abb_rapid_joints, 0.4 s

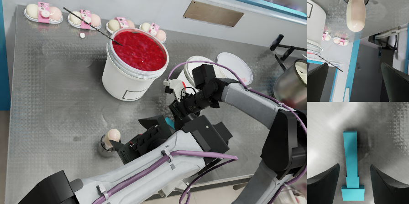R joints 1 111 79 -45 -9 -40, 382 -294 35, 21 17 -96, 67 -74 2, 50. L joints -69 117 117 -86 -33 79, 253 -16 210, 53 14 -84, -50 85 -17, 86. Camera 12 196 704, 50 -45 -74, -23 -89 38
T_ROB_R: MoveAbsJ [1.2,111.4,79.0,-44.9,-9.3,-39.6], vmax, fine, tool0;
T_ROB_R: g_MoveTo 49.6;
T_ROB_L: MoveAbsJ [-69.4,117.2,117.3,-86.1,-32.9,78.6], vmax, fine, tool0;
T_ROB_L: g_MoveTo 86.3;

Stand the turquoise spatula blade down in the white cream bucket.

T_ROB_R: MoveAbsJ [1.3,112.7,76.9,-41.9,-7.8,-39.8], vmax, fine, tool0;
T_ROB_R: g_MoveTo 41.3;
T_ROB_L: g_MoveTo 87.0;
